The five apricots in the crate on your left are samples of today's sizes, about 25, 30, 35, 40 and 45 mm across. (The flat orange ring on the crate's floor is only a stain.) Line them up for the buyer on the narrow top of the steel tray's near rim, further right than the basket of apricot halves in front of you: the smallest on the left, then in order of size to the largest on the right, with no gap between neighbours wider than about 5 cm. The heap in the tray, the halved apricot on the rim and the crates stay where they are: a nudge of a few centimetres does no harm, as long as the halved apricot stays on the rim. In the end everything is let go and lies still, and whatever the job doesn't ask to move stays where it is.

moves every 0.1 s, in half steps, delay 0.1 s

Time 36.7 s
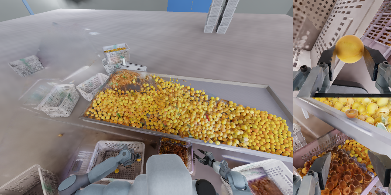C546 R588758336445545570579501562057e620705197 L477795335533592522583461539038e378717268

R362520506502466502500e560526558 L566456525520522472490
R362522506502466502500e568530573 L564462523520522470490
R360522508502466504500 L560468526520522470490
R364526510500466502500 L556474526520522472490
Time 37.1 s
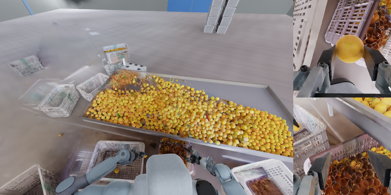C546 R565762338431544558564500577057e632708210 L490787340553580527578441520038e377716266

R366528510500466502500 L558476524518522473490
R367532512500464502500 L560478524518522473490
R383534513500468502500 L554482522516520475490
R399534512500474500500 L546488519514518477490
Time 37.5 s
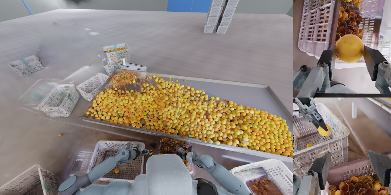C546 R537768341419542540544501590057e649706244 L503782344573563527566425498038e379720267

R422532508500480498500 L535490517513514481490
R442534502500480496500e452364744 L529494514509510485490
R460528499498486496500 L519496511505506490490
R474516504498492498500 L513498507504504494490
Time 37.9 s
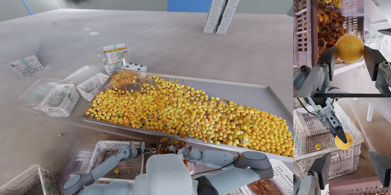C546 R522773343414542529531500595057e649682292 L511779347582551524555418485038e381726270

R486504503 L504500504
R496502502
hold
hold
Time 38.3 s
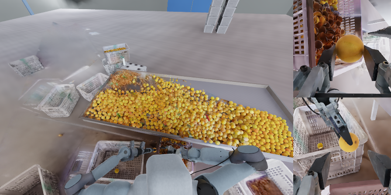C546 R520775344413543526529501596057e646680300 L512779348584549524554417484038e382728270

R498498502
R498498502
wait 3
R486504505
R475512510502500502500
R465518509
R461522509
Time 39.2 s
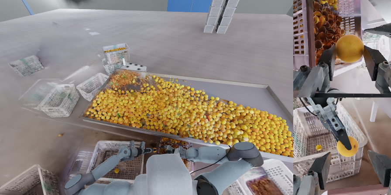C546 R516776345413542527529500596057e643681306 L512779348584549524553417484038e381728270

R463518509
R471514508
R480510505500500500494
R488506503500500500494
